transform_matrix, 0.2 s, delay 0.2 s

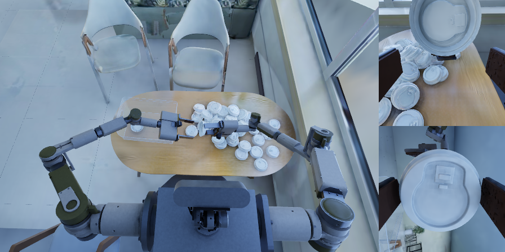R 449 -15 252, -18 94 30, 0 -30 95, 78. L 452 49 240, 1 -94 -35, -100 0 -1, 84. Camera -18 35 1268, 43 2 -90, 3 -100 -1
right matrix: -0.984 0.003 -0.176 0.449 -0.169 -0.303 0.938 -0.015 -0.050 0.953 0.299 0.252; gripper: 0.078
left matrix: -0.006 -1.000 0.007 0.452 -0.346 -0.005 -0.938 0.049 0.938 -0.008 -0.346 0.240; gripper: 0.084

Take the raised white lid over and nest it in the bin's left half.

right matrix: -0.987 -0.010 -0.161 0.449 -0.148 -0.345 0.927 -0.011 -0.065 0.939 0.339 0.259; gripper: 0.038
left matrix: -0.010 -1.000 0.009 0.451 -0.346 -0.005 -0.938 0.041 0.938 -0.013 -0.346 0.251
